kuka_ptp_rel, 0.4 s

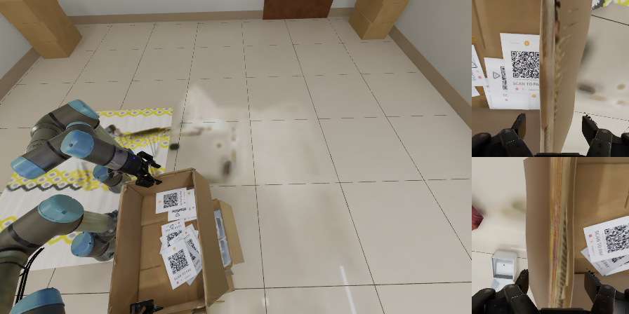R joints 39 -80 54 -77 -74 -51, 529 -526 525, 35 2 -94, -5 100 0, 72. L joints 39 -93 68 -81 -69 -54, 491 -37 532, 43 4 -90, -11 99 -1, 72. Camera 781 -407 1227, 5 51 -86, 99 -13 -2

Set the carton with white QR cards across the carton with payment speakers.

R: PTP_REL {A1 -3.68, A2 1.52, A3 -11.34, A4 10.77, A5 1.10, A6 -3.53}
R: GRIP(87.2)
L: PTP_REL {A1 -3.32, A2 -0.48, A3 -8.70, A4 10.59, A5 1.01, A6 -3.49}
L: GRIP(87.2)
